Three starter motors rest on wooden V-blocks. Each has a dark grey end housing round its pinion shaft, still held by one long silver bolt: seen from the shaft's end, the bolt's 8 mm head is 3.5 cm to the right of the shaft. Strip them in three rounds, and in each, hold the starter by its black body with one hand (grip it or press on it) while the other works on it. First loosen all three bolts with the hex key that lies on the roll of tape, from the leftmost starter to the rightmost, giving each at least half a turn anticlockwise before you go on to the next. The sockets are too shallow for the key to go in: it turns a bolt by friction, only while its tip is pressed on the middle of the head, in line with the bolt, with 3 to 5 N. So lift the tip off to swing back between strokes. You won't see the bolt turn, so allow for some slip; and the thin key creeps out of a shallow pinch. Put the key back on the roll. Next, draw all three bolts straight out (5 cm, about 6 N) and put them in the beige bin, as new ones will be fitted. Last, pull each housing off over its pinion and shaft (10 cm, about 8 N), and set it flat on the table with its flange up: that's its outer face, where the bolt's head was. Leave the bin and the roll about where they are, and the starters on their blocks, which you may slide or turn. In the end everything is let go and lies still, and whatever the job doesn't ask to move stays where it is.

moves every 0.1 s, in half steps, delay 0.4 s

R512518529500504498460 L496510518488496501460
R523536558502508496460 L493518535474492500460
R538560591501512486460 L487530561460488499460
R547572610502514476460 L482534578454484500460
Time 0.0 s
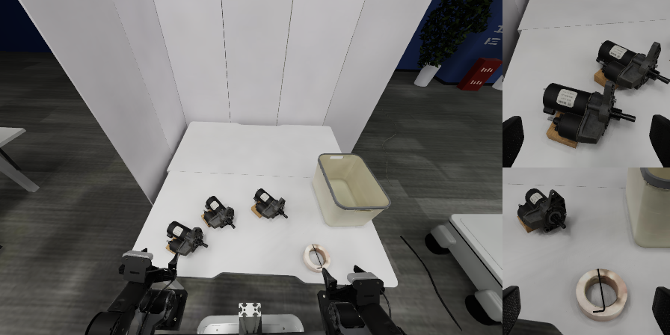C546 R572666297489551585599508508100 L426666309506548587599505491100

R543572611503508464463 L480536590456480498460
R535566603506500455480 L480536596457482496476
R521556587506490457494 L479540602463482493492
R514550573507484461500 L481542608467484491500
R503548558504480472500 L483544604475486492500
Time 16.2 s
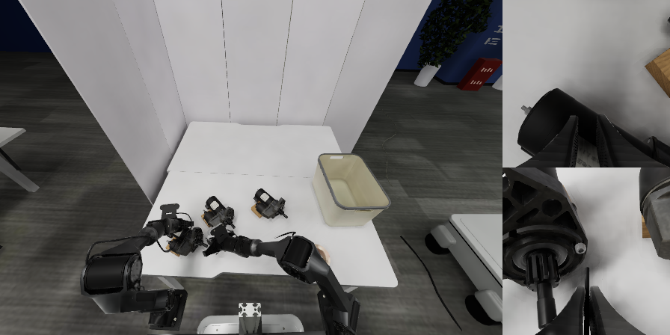C546 R454718341429561535564535569003 L418708356495587550599500510013

R492488503506494501497 L503514484492500499500
R483476507506496505497 L503514484492500499500
R481472512506496505497 L503514484492500499500
R483474511506498505497 L503514484492500499500
R489482507504498504497 L503514484492500499500
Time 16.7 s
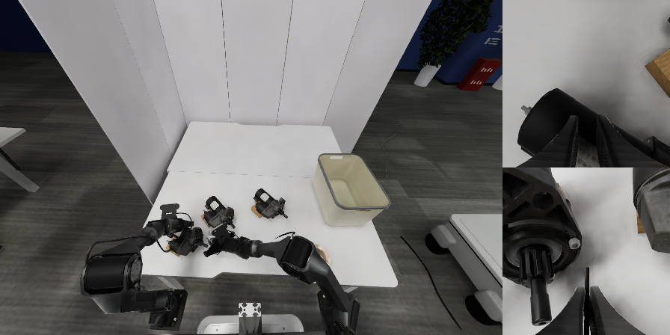C546 R454719341430562535564534569003 L418708356495587550599500510013

R493486507 L503514484492500499500
R495488506502500504497 L503514484492500499500
R493486507 L503514484492500499500
R493486507 L503514484492500499500
R493486507500502504497 L503514484492500499500
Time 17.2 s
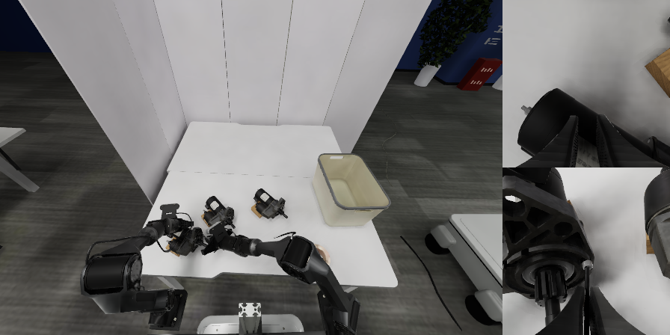C546 R451715342427558536562533571003 L418708356495587550599500510013

R495488506 L503514484492500499500
R495488506 L503514484492500499500
R493486507 L503514484492500499500
R493486507 L503514484492500499500
R495488506 L503514484492500499500
R495488506 L503514484492500499500
R494488504 L503514486492500499500
R495488506 L503514486492500499500
R497488508518492496497 L503514484492500499500
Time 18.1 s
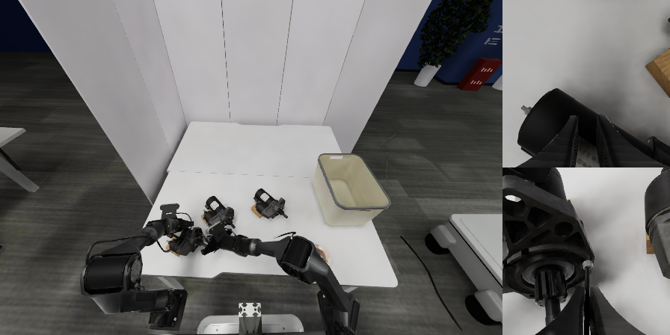C546 R451715342427559536562533571003 L418708356495587550599500510013

R497488510533482489497 L501514484492500499500
R499488512547472482497 L501514484492500499500
R499488514550470480497 L503514486492500499500
R499488514552468478497 L503514484492500499500
R499486514552468478497 L503514484492500499500
R497486514552468478497 L503514484492500501500
R497486514552468478497 L503514484492500501500
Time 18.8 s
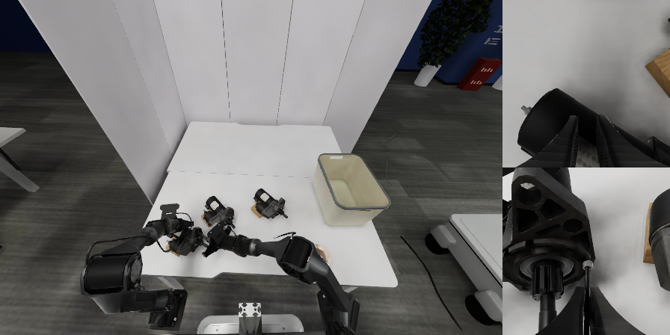C546 R451715343428559537554513583003 L418708356495587550599500510013

R497486514552468478497 L501514484492500499500
R497484514552468478497 L501514484492500499500
R516514501532478479497 L503514484492502499500
R535542487512488481497 L503514484492500499500
R529540482472516498497 L503514484492500499500
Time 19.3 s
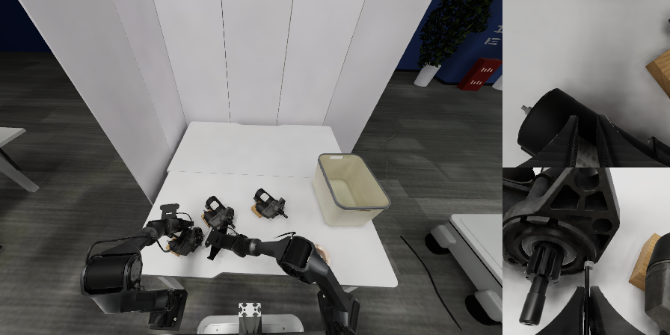C546 R452715344430560539530475592003 L418708356495587550599500511013

R518532480441538513497 L503514484492500499500
R509518483422556527497 L503514484492500499500
R505512486418560533497 L503514484492500499500
R497502490421562541497 L503514486492500499500
R491492493422562547497 L503514484492500499500
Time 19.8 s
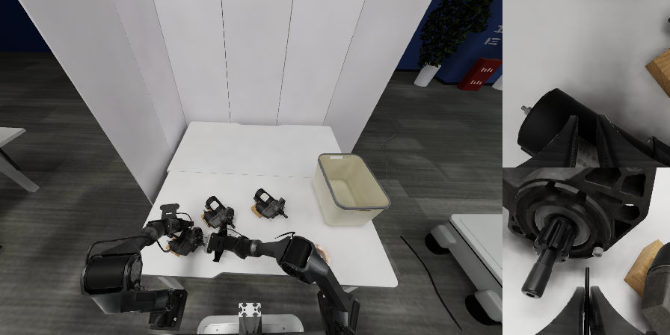C546 R455718343432562539527472592003 L418708356495587550599500510013

R492488497449542532497 L501514484492500499500
R490486499475520518497 L503514484492500499500
R492488501497504506497 L503514484492500499500
R492488501 L503514484492500499500
R494490501502498502497 L503514484492500499500
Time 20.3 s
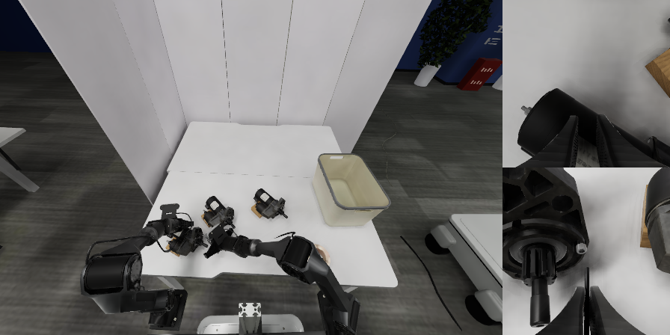C546 R453717342430562536563531571003 L418708356495587550599500510013

R496492500 L503514484492500499500
R494490502502498502497 L503514484492500499500
R494488502 L503514484492500499500
R494488502 L503514484492500499500
R494488502 L503514484492500499500
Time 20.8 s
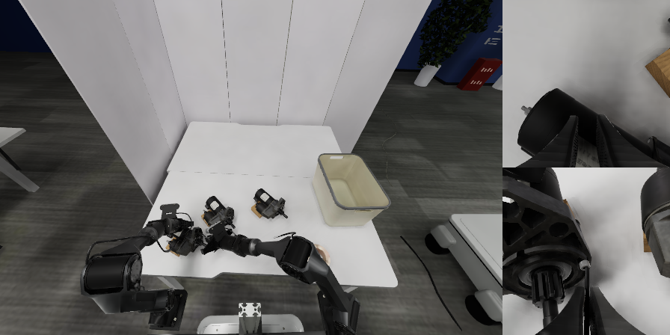C546 R451715342428560536564534570003 L418708356495587550599500510013

R494488502 L503514484492500499500
R494488502 L503514484492500499500
R494488502 L503514484492500499500
R494488502 L503514484492500499500
R494488502 L503514484492500499500
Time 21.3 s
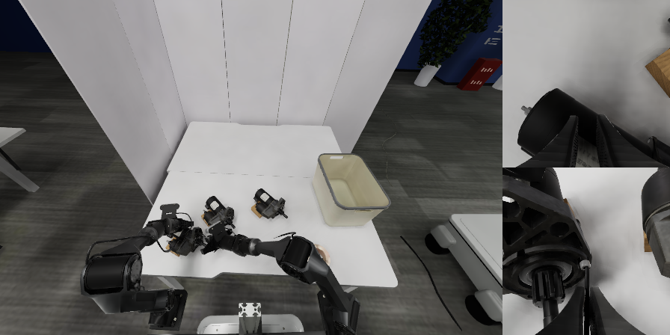C546 R451715342429560536564533570003 L418708356495587550599500510013

R494488502 L503514484492500499500
R496488504520488496497 L503514484492500499500
R497490506535478487497 L503514484492500499500
R497490508546468480497 L503514484492500499500
R497488508550466480497 L503514484492500499500
R497488508550466478497 L503514484492500499500
R497488508552466478497 L503514484492500499500
R497488508552466478497 L503514484492500499500
R497488508550466478497 L503514484492500499500
R495486508550466478497 L503514484492500499500
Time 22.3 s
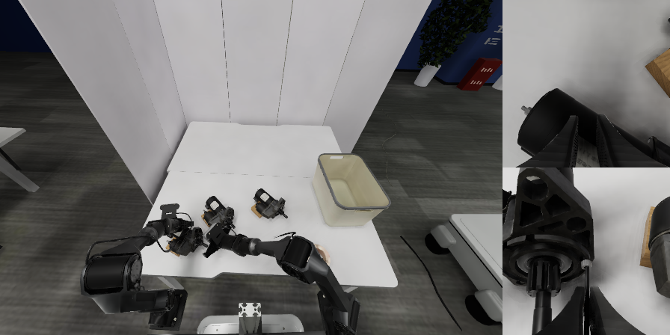C546 R452715343430561537550505586003 L418708356495587550599500510013

R495486508552464476497 L503514484492500499500
R514514495532474477497 L503514484492500499500
R533544481510486479497 L503514484492500499500
R534548475472516498497 L503514484492500499500
R530546471441540513497 L503514484492500499500
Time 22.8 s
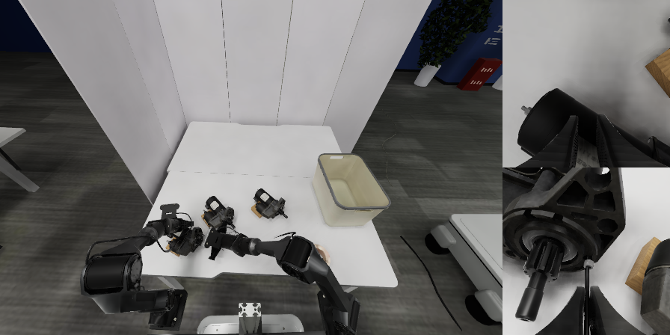C546 R452715344431561539524468592003 L418708356495587550599500510013

R518528476424558527497 L503514484492500499500
R510520481420562533497 L503514484492500499500
R503508486421564539497 L503514484492500499500
R497498488421564545497 L503514484492500499500
R490486497449542534497 L503514484492500499500
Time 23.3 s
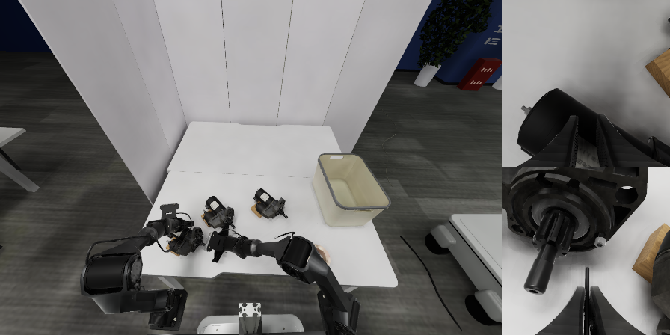C546 R455720342433564537531478593003 L418708356495587550599500510013

R482474504478520522497 L503514484492500499500
R484476505499502508497 L503514484492500499500
R486480503 L503514484492500499500
R492488501502498502497 L503514484492500499500
R496492500 L503514484492500499500
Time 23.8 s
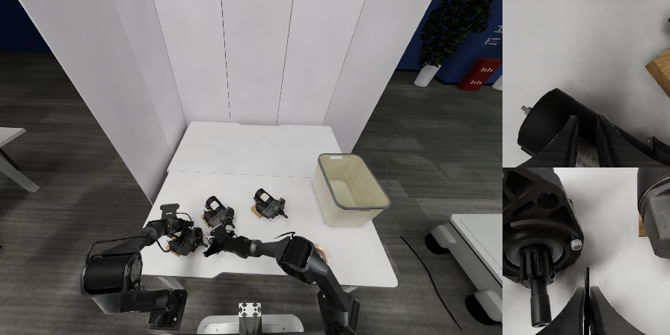C546 R453718341430562536564533569003 L418708356495587550599500510013

R494490501502498502497 L503514484492500499500
R492488503 L503514484492500499500
R492488503 L503514484492500499500
R494488502 L503514484492500499500
R494488502 L503514484492500499500
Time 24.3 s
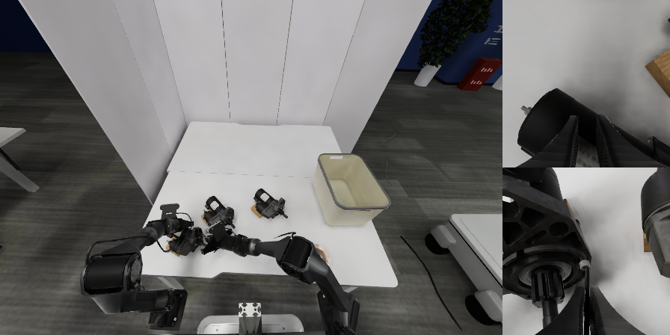C546 R451715342429560536564534570003 L418708356495587550599500510013

R494488501 L503514484492500499500
R494488502 L503514484492500499500
R494488502 L503514484492500499500
R494488502 L503514484492500499500
R494488502 L503514484492500499500
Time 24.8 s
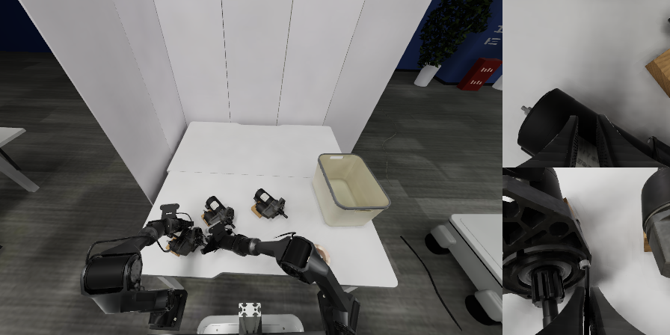C546 R451715342429560536563533570003 L418708356495587550599500510013

R494490502518490496497 L503514484492500499500
R497490506533480487497 L503514484492500499500
R497490506547470482497 L503514484492500499500
R497490506548468480497 L503514484492500499500
R497488506550466480497 L503514484492500499500
R497488506550466478497 L503514484492500499500
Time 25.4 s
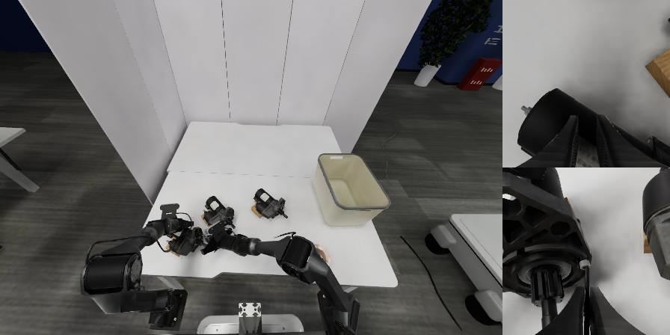C546 R451715343429561536561526575003 L418708356495587550599500510013

R497488508550466478497 L503514484492500499500
R497488508550466478497 L503514484492500499500
R497488508550466478497 L503514484492500499500
R495486508552466478497 L503514484492500499500
R516516495530476479497 L503514484492500499500
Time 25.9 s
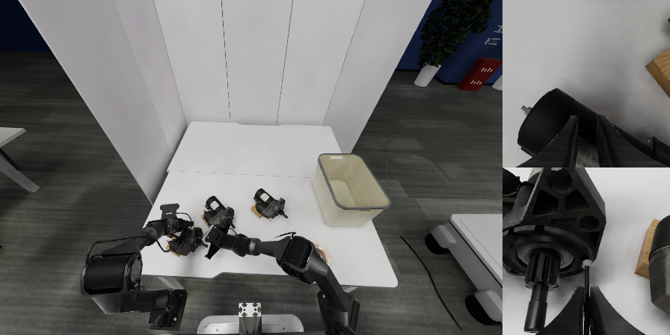C546 R452716344430561538541490591003 L418708356495587550599500510013

R535544481510488479497 L503514484492500499500
R534550475470518499497 L503514484492500499500
R534552469441540509497 L503514484492500499500
R522536474422558525497 L503514484492500499500
R516528477418562531497 L503514484492500499500
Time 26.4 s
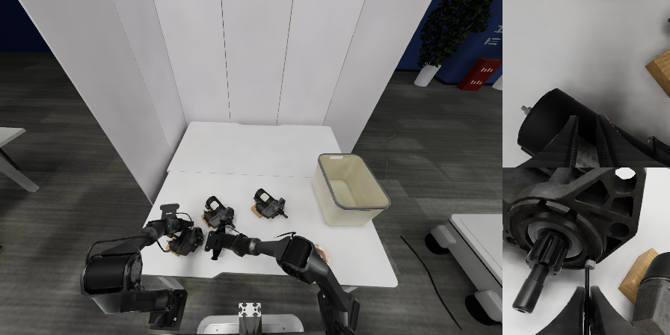C546 R453716344431561540518461590003 L418708356495587550599500510013

R508516481417564537497 L503514484492500499500
R503508484419564543497 L503514484492500499500
R496494494446542531497 L503514484492500499500
R488482501475520518497 L503514484492500499500
R490484503495504506497 L503514484492500499500
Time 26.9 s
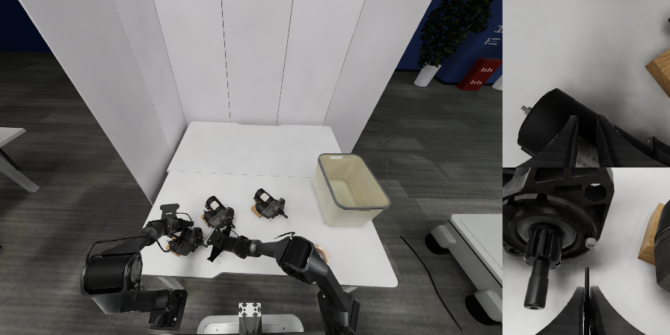C546 R454719341432563536552508585003 L418708356495587550599500510013

R492488503500500502497 L503514484492500499500
R498496500 L503514484492500499500
R498494500500500500497 L503514484492500499500
R496492502 L503514484492500499500
R494490502502500502497 L503514484492500499500
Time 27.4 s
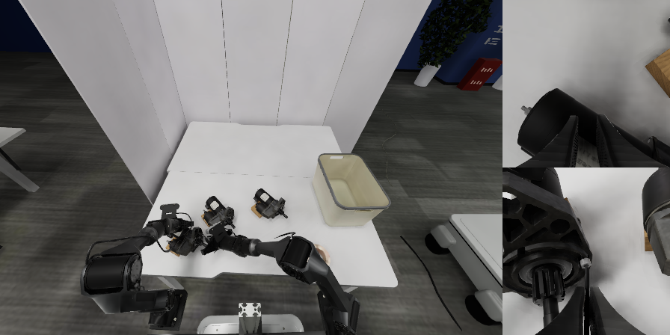C546 R451715342428559536563533570003 L418708356495587550599500510013

R494490502 L503514484492500499500
R496490502 L503514484492500499500
R496490502 L503514484492500499500
R494490501 L503514484492500499500
R494490502 L503514484492500499500
